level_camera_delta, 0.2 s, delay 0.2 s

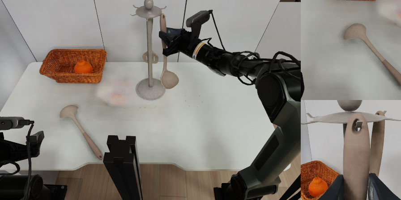R 50 375 599, -73 -3 69, 69 1 73, 22. L -348 459 244, -3 58 81, 100 1 3, 100. Camera 711, 0 78 63, 100 0 0

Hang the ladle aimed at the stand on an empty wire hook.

R496501497504499505478 L500500500
